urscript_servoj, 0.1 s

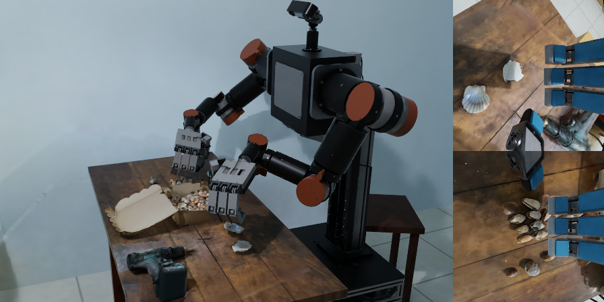R joints 135 -65 20 70 -43 25 -107, 410 -210 50, 11 -22 -97, -79 -62 5, 21, tips -100 -68 134, -93 -102 130, -66 -116 124, -41 -133 122. L joints -112 -99 -44 83 -111 98 -74, 480 343 138, -9 -8 -99, 21 97 -10, 15, tips -99 72 131, -88 97 123, -61 110 119, -34 124 112. Camera 948 1675 859, -32 -88 -34, -94 34 0
servoj([2.3480, -1.1360, 0.3435, 1.2304, -0.7535, 0.4408, -1.8601]) # right
rq_move(217) # right
set_thumb([-0.100, -0.068, 0.134]) # right
set_index([-0.093, -0.102, 0.130]) # right
set_middle([-0.066, -0.116, 0.124]) # right
set_ring([-0.041, -0.133, 0.122]) # right
servoj([-1.9574, -1.7241, -0.7757, 1.4465, -1.9443, 1.7121, -1.2967]) # left
rq_move(229) # left
set_thumb([-0.099, 0.072, 0.131]) # left
set_index([-0.088, 0.097, 0.123]) # left
set_middle([-0.061, 0.110, 0.119]) # left
set_ring([-0.034, 0.124, 0.112]) # left

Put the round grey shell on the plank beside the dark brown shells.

servoj([2.3322, -1.1653, 0.3904, 1.1194, -0.6698, 0.7480, -2.0006]) # right
rq_move(215) # right
set_thumb([-0.099, -0.068, 0.134]) # right
set_middle([-0.066, -0.115, 0.124]) # right
set_ring([-0.041, -0.132, 0.121]) # right
rq_move(227) # left
set_thumb([-0.099, 0.073, 0.131]) # left
set_ring([-0.034, 0.123, 0.112]) # left
